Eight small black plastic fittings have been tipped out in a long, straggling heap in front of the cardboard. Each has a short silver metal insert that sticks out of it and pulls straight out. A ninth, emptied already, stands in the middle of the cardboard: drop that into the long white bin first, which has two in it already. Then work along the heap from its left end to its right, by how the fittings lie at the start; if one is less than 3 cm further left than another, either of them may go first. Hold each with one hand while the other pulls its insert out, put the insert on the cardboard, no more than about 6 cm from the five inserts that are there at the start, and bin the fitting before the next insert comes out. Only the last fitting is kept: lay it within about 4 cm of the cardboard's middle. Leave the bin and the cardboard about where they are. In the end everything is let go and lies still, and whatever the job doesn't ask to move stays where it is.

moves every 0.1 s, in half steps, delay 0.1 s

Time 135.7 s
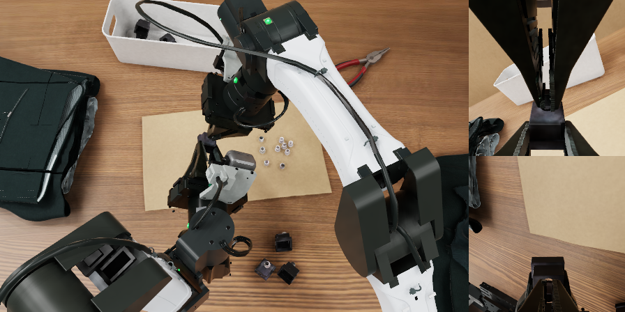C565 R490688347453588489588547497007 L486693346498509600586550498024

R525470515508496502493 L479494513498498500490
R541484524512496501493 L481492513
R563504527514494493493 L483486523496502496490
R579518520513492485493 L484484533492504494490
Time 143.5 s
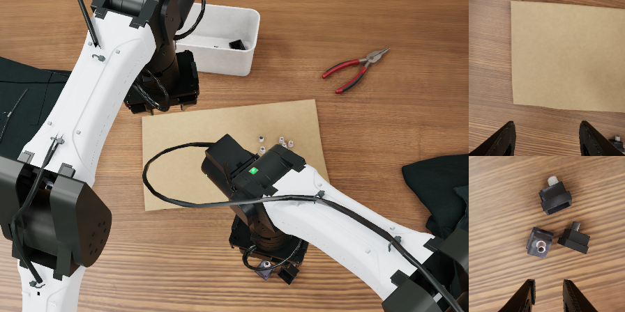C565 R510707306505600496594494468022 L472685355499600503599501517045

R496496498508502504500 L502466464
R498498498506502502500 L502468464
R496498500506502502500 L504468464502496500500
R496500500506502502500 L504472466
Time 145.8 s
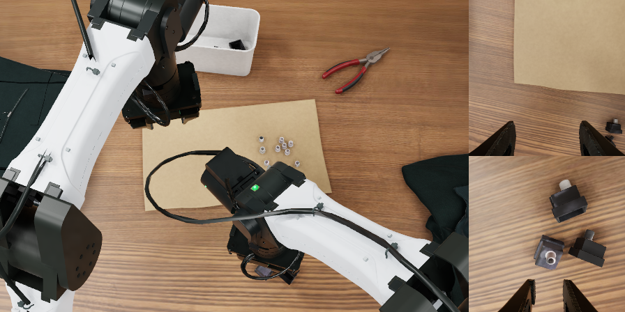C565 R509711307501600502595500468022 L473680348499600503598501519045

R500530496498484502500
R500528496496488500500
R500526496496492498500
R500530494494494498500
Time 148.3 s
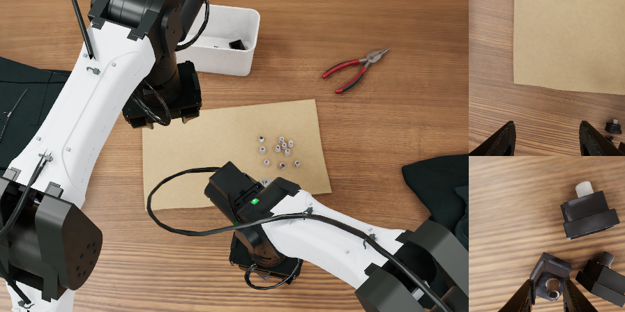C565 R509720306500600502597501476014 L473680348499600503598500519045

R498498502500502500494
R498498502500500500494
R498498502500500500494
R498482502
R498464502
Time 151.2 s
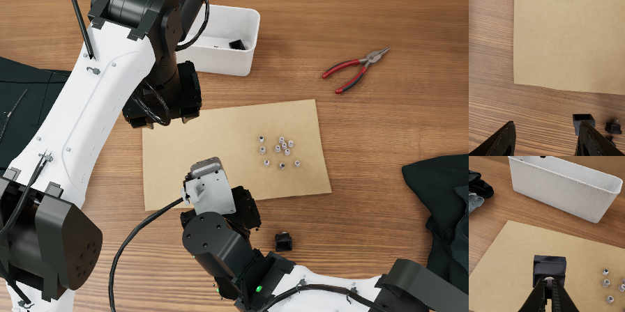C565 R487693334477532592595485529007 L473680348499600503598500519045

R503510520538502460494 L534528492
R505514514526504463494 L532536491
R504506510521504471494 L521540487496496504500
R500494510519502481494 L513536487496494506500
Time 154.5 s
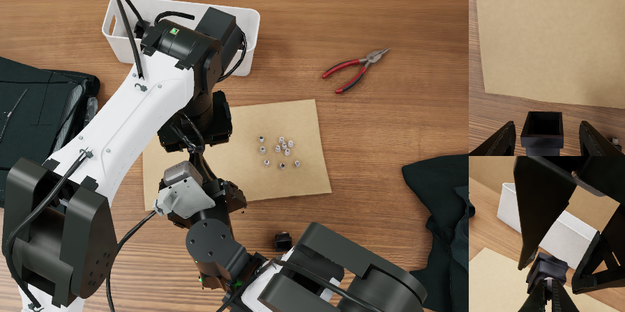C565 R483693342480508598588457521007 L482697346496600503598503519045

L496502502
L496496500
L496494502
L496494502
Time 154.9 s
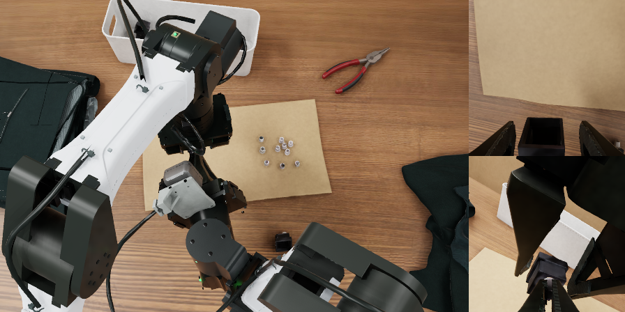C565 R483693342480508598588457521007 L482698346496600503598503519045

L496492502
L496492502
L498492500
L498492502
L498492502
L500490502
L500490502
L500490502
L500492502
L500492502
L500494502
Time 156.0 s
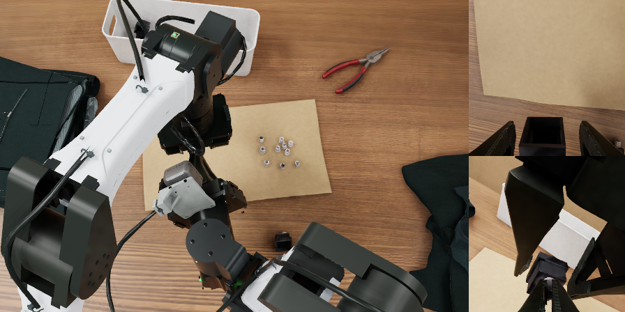C565 R483693342480508598588457521007 L482698346496600503598503518045

hold
hold
hold
L500498502500498498460
L500498502500498498460
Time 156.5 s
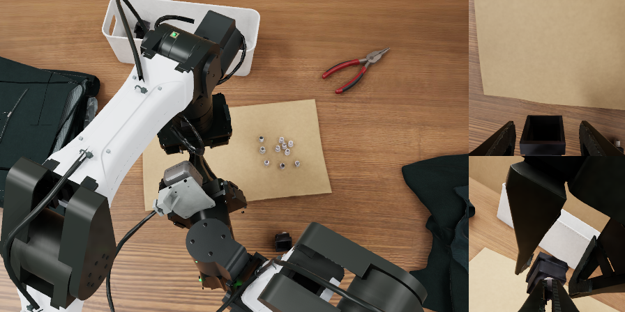C565 R483693342481507598588457521007 L482697346496600504598503519024

L500498500500498498477
L502498500500498498478
L502498500500498498478
R500500494
R502500490
R503500480
R505500474
R508500466 L497496516502500500490
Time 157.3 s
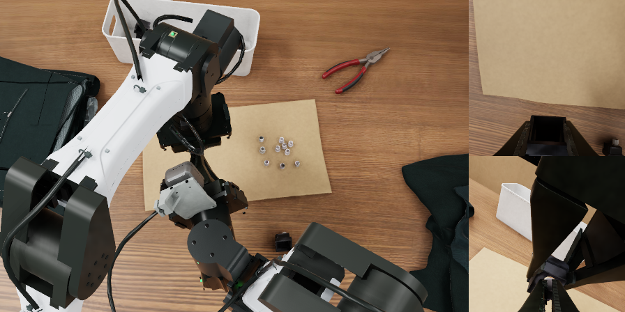C565 R483693341480507598588457521007 L482697346498600503598501519024

R508500460 L491494532506502502490
R522502465492502500494 L487490557512506501490
R539504474486502501494 L481498567512510503490
R553504488472504505494 L475510575516514505490
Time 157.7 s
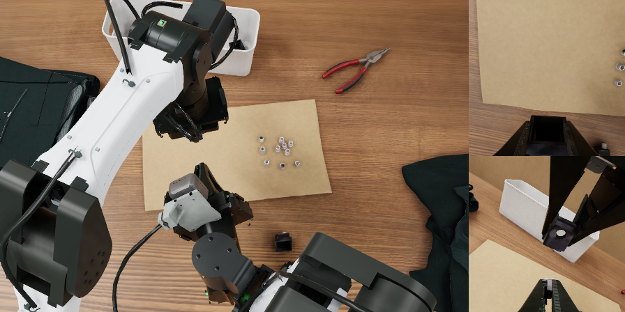C565 R486694337480510597587456522007 L481691352502599511598496520024

R558506495460504510494 L472524577518518507490
R558502505455504518494 L472528579526522509490
R550500508455504524494 L472526579530524509490
R543506510453504524494 L467530568531526513490
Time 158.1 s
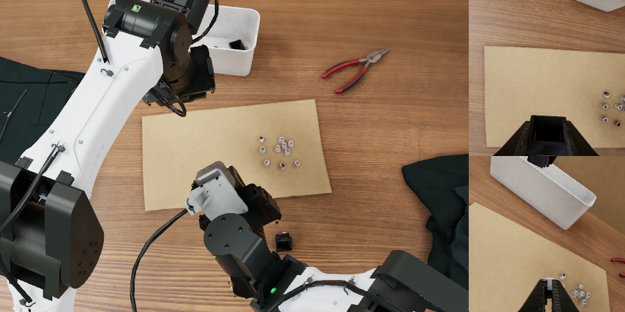C565 R499696336486536592586459529007 L478688370506594533599489511024

R533504516453504524494 L461522560533526515490
R521490529455504526494 L461506560537526514490
R516480535457506528494 L461498560539526514490
R514482535457506524494 L461504560535524516490
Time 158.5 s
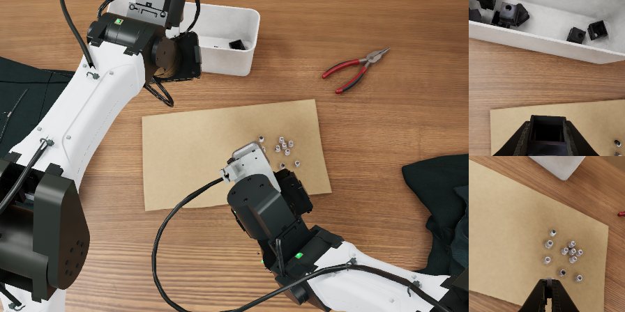C565 R510700338491562578589471534007 L473687384510583555599489499024

R514486535457506522494 L463516558531522517490
R514490537459508520494 L465526558523518517490
R516502539457508516494 L467532558517516515490
R518518537453510512494 L473548561511514514490
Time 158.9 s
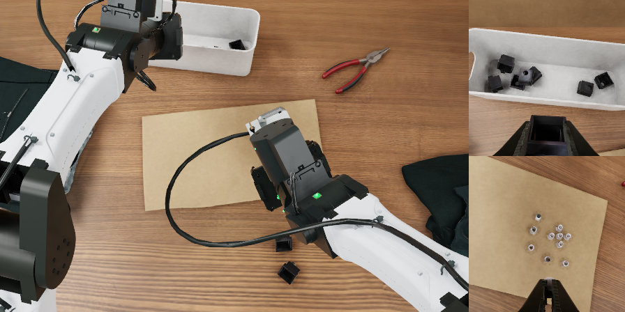C565 R517699343492577563593482533007 L467683394510571570599494491024

R520522537452510510494 L475566567505514512490
R518520539454510510494 L481580573496512508490
R518522541454512508494 L484576577494510506490
R518528541454512506494 L487576571494508504490
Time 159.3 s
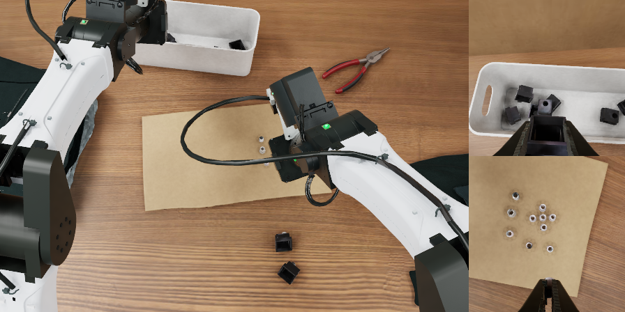C565 R524702347496592538595492529007 L461686406509566574599498489024

R518534541454512504494 L491586564494508504490
R516542537456514502494 L496594544492508502490
R512548535458514500494 L501600528490508502490
R505556528468510501494 L507584514490508502490
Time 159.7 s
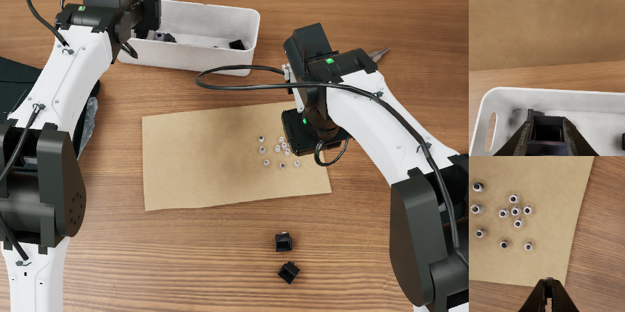C565 R530707352500599512597497523007 L458692415510566575599499488024

R499558522478508501494 L510562510494508502490
R496544510486506503494 L510546508496506502490
R494538504492504502494 L510544506496506502490
R492534502494504502494 L510544506494506502490
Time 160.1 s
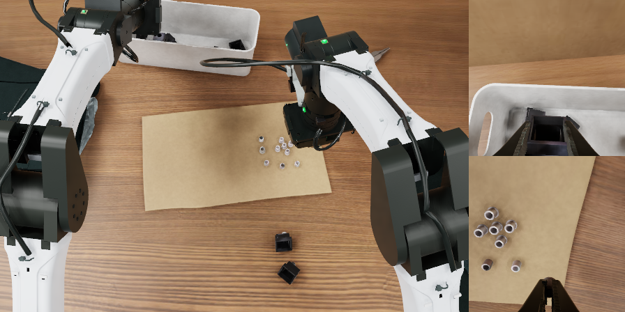C565 R531715355501600501598499520007 L458695416510567574599499487024

R494538500494504502494 L508546506494506502490
R496542498494504502494 L508544502494504502490
R496540494492504500494 L506534498
R499542488490502500494 L504516500
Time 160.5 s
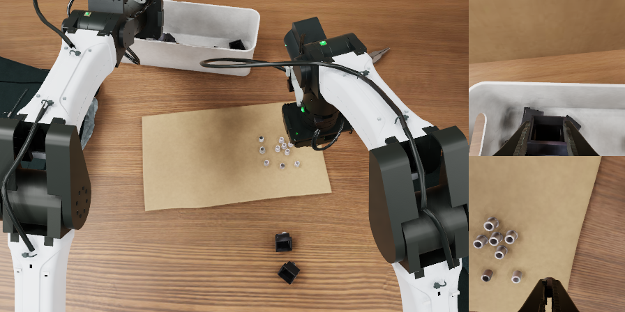C565 R530716357500600503598499520007 L459699417511568572599500486024

R499548486490502500494 L504506500
R499550484490502500494 L504502500
R501550480488502499494 L504502500
R501544480486502499494
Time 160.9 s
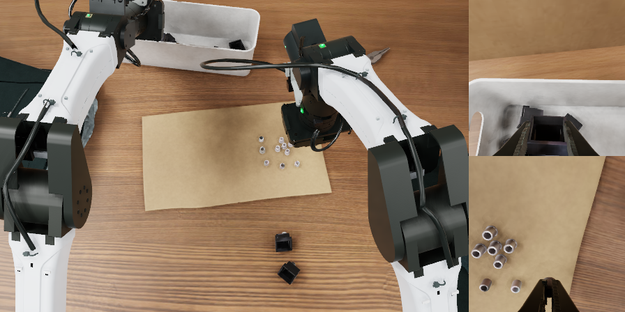C565 R530718358500600504598499519007 L459701417511569572599500485024

R501540480488502499494
R501536482488502499494
R501532482490502498494
R499532482490502500494
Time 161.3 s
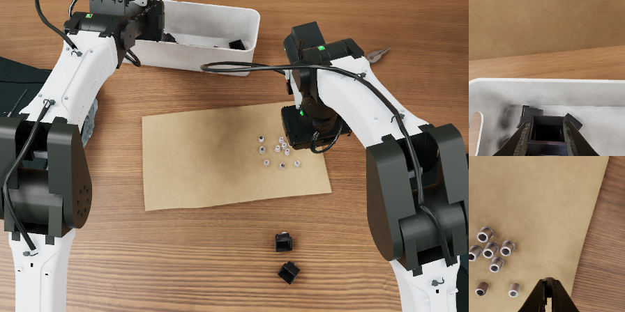C565 R530719357500600503598499519007 L459701417511569572599500485024

R501532482490502500494
R499528484490502500494
R500518490494502500494
R500508496
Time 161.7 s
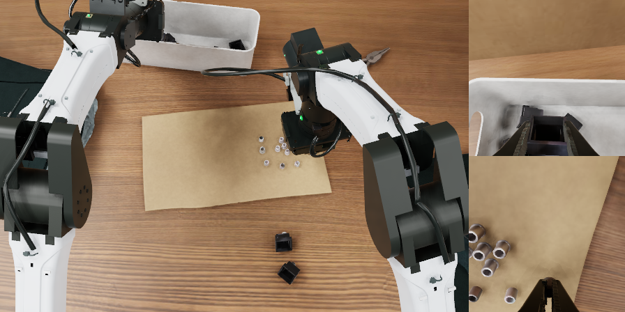C565 R530723356500600499598500519007 L459701417511569572599500485024

hold
hold
hold
R500498500500500500514 L500500500500500500524
R500498500500500500512 L500500500500500500524
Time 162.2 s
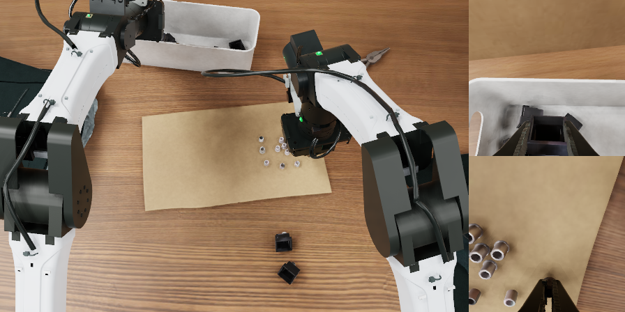C565 R530723355500600499598500518008 L459701417511569572599500485025

R500498500500500500508 L500500500500500500519
hold
hold
hold
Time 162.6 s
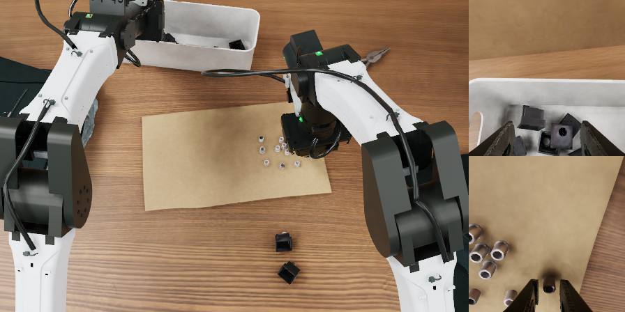C565 R530723355500600499598500518018 L459701417511569572599500485046

L500482500
L500462500
R500484500 L509448482
R500470500 L518442463
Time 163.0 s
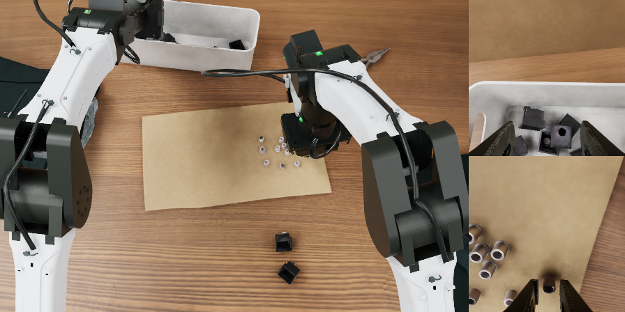C565 R530723355500600498598500518018 L459698417511569572599500485046

R498446504 L529446439
R497422514506500502500 L540436420500498498500
R493400524512498505505 L542428418502496498500
R493388526514498509505 L538432416500494498500
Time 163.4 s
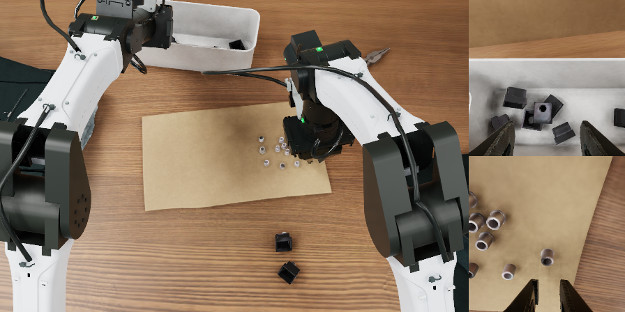C565 R531719352502600491598500518019 L466696407513572569598499483046

R497382520513496517500 L534448414496492500500
R499376516515492523500 L530462413494490500500
R500376510513488529500 L530470411488490501500
R498378504511486532500 L530472409486488501500
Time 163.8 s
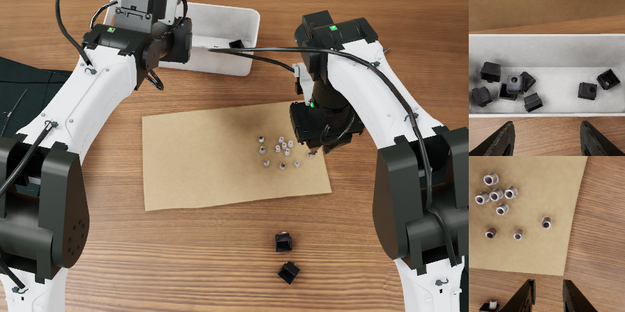C565 R533707350495599488598507517022 L473693395513575565599498483046

R498384500511484532500 L528470411484488499500
R496388496513484531500 L528470411484486499500
R496400496515486525500 L526472413482486499500
R496408500519486519500 L528474411480486499500
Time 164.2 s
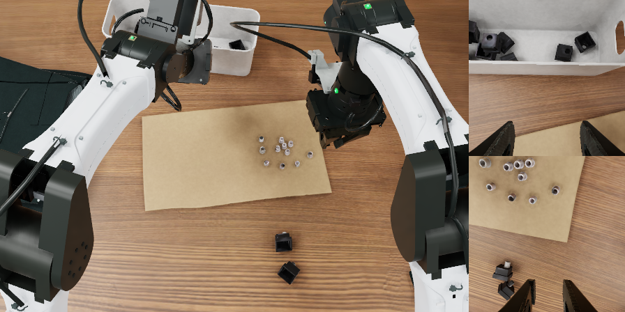C565 R535696347483597484596520520022 L481692381511583555599496486046

R492428506519488513500 L528476413478484499500
R492442510518490509500 L530472417480484499500
R493452512516494507500 L533462424482482497500
R495454512516494505500 L535456430484482497500
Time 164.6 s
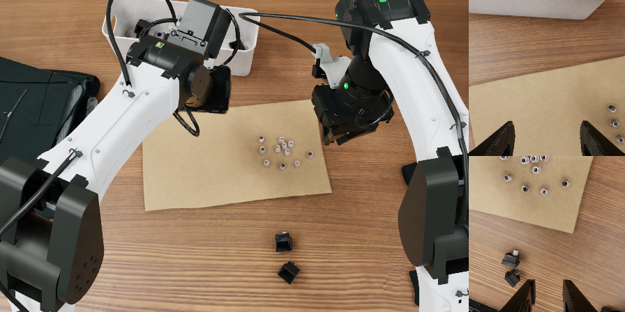C565 R535692346480597485595523522022 L486696367507592539599497490046

R495454512516496505500 L537460432484482497500
R497454512516496505500 L539470432482482497500
R496460510514496505500 L541484428480484499500
R498474506508498504500 L541496426478484499500
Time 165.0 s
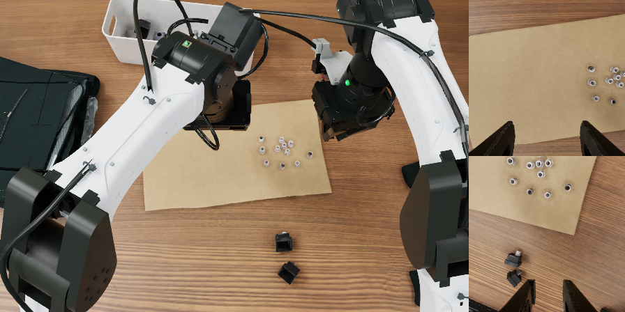C565 R534689347478597489594524525022 L492692355504596528600497496046

R498492502 L543510424476484499500
R500502500 L542518422474484499500
R500504500 L542518422476486499500
R500504500 L540518422478486501500
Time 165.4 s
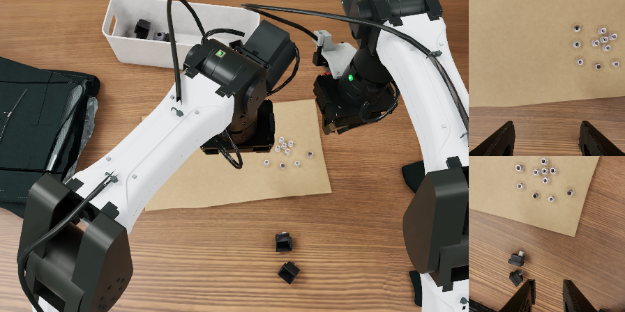C565 R534686347477597491593525526022 L500694342501599514600498502046

R500506502 L540518422480488501500
R500506500 L538522420482488501500
R500506500 L536530418484490503500
R500506500 L530538413482490505500
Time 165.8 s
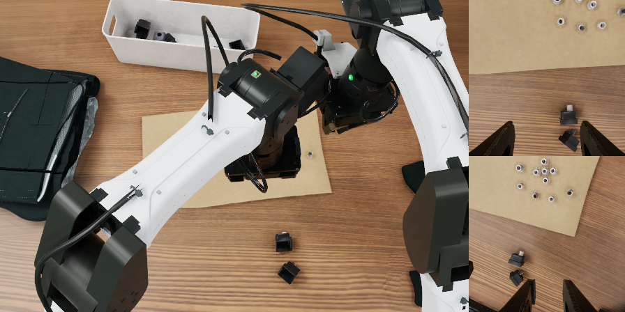C565 R534686347477597491593525526022 L508696331502600507600498505046

R500506500 L522550413484490507500
R500506500 L518550423488490505500
R496504500 L505542438488492507500
R490504498 L502536450492494504500
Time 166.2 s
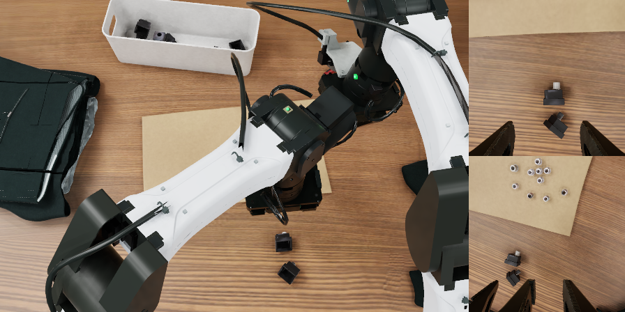C565 R535686348477597492594524525022 L514703320500600501600499506046

R492504498 L498534464496494504500
R494506498 L490538466494494506500
R496506498 L489532468494496506500
R498506498 L489526472496496506500
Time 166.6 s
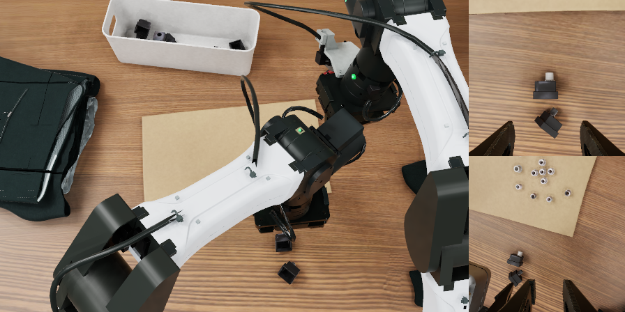C565 R534686348477597492593525526022 L516707317502600501600498508046

R500506500 L485526477496498506500
R502506500 L483526479496498506500
R504504500 L481528481494498506500
L481528481494498506500
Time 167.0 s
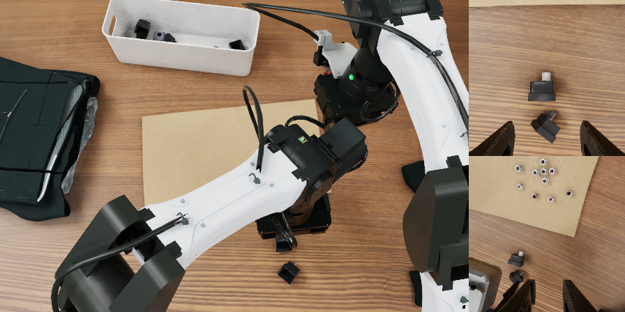C565 R534686348477597491593525526022 L517710316502600501600498508046

L483530481494498506500
L481530481494498508500
L481524481494498508500
L481522481494498508500
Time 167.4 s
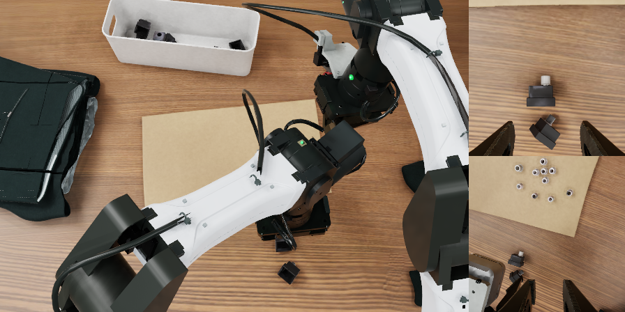C565 R534686348477597491593525526022 L517712316502600501600498509046

L481518481494498506500
L481518481494498506500
L481518481494498508500
L481514481496498508500
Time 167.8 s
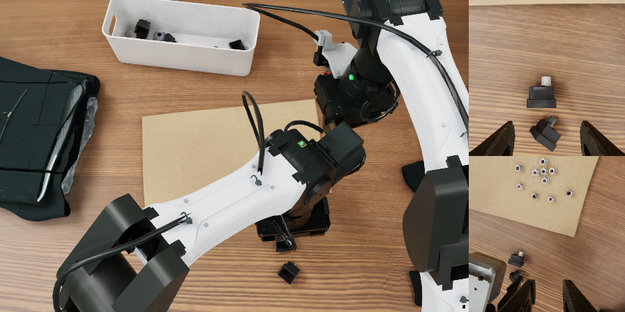C565 R534686348477597491593525526022 L516713316502600501600498509046

L485510485496500506500
L490506490
L496500496
hold
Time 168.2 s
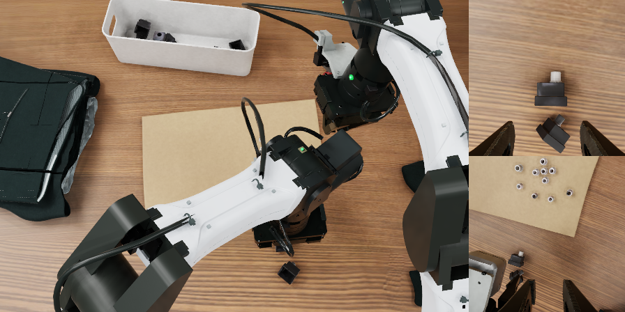C565 R534686348477597491593525526022 L515714314499600499600501509046

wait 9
L504510500
L508522500502504498500
L506522500
L504526498
L502528500
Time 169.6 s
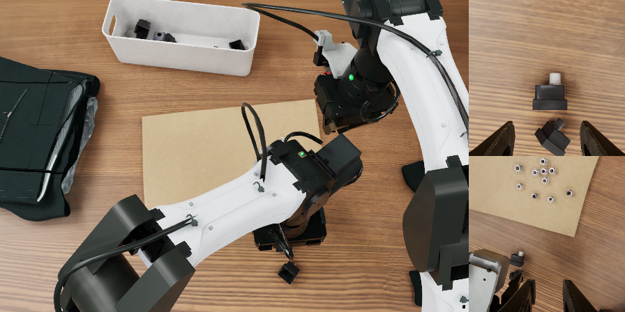C565 R534686348477597491593525526022 L515716314500600500600500509046

L502532500
L502532498
L500532498
L498534498496502504500
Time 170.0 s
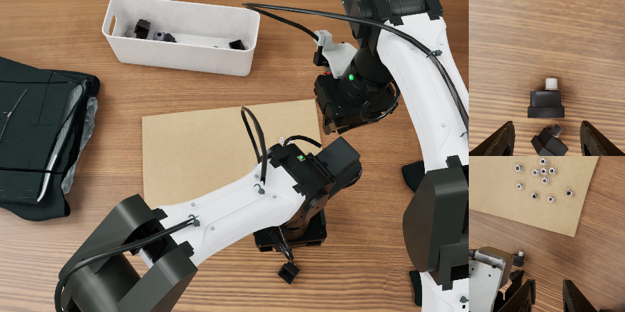C565 R534686348477597491593525526022 L516718314501600501600499508046

L498534498
L498536498
L498532498
L498526498
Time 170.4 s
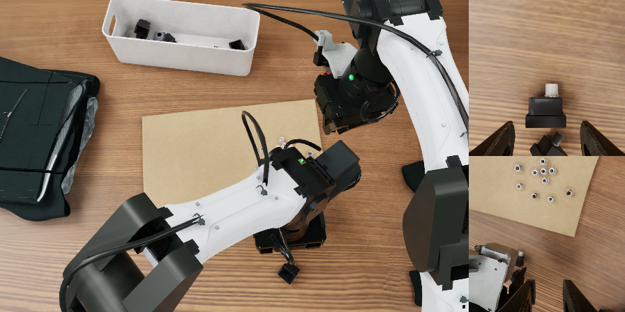C565 R534686348477597491593525526022 L516721314501600500600499508046

L498520498
L500518500
L500518500
L500518500
L500514500
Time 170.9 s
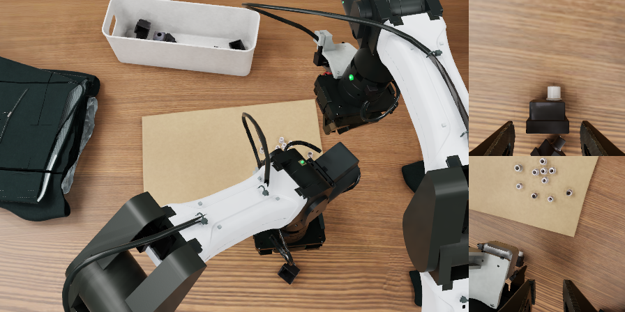C565 R534686348477597491593525526022 L516722314500600499600500508046

L500508502
L502502502
hold
hold
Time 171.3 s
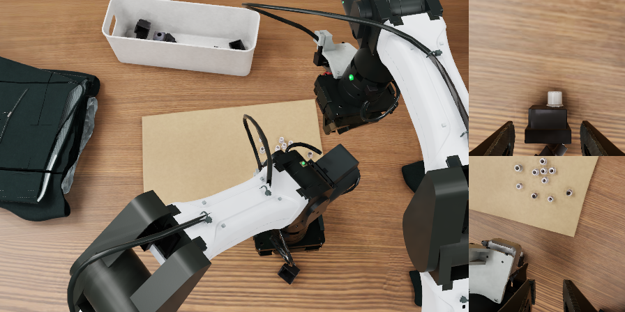C565 R534686348477597491593525526022 L515724314499600499600501508046

hold
hold
hold
L502498502500500500460
L502498502500500500460
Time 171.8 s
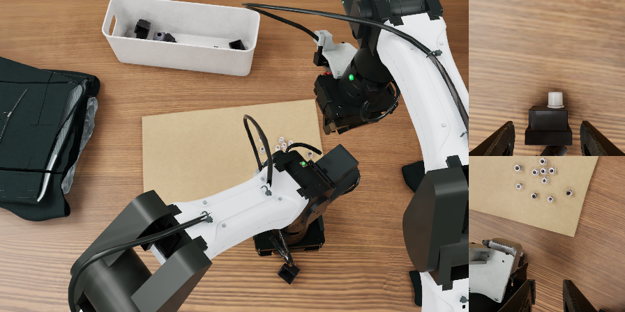C565 R534686348477597491593525526022 L515724313499600499600501508025

L502498502500500500476
L502498502502500500476
L502496502502500500476
L502480502
L502464500
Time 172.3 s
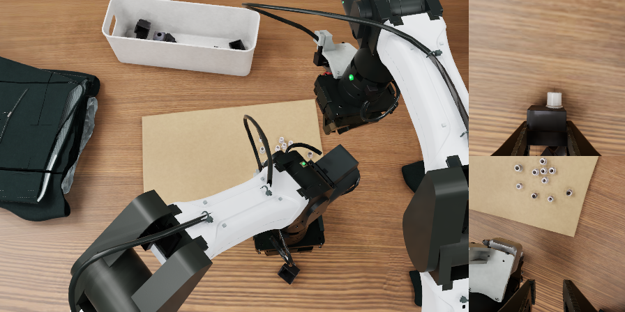C565 R534686348477597491593525526022 L515724313499600499600501508025

L504450504
L508440506
L506434510508504492490
L503430514511508485490
